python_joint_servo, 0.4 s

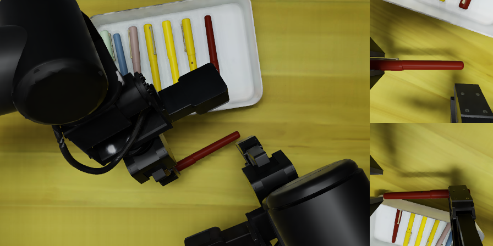R joints -94 -28 126 -142 -68 69 -33, 264 -84 104, 38 18 -91, 81 41 42, 31. L joints -80 30 -108 -101 107 63 5, 241 39 77, -39 -26 -88, -78 -42 47, 17. Camera 300 2 698, 2 2 -100, 0 -100 -2
right.servo_j([-1.640, -0.496, 2.203, -2.474, -1.184, 1.198, -0.577])
right.gripper.move(0.031)
left.servo_j([-1.403, 0.529, -1.879, -1.762, 1.862, 1.097, 0.080])
left.gripper.move(0.017)

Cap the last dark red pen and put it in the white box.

right.servo_j([-1.764, -0.593, 2.241, -2.543, -1.206, 1.150, -0.322])
right.gripper.move(0.032)
left.servo_j([-1.389, 0.532, -1.867, -1.739, 2.092, 1.003, 0.359])
left.gripper.move(0.000)
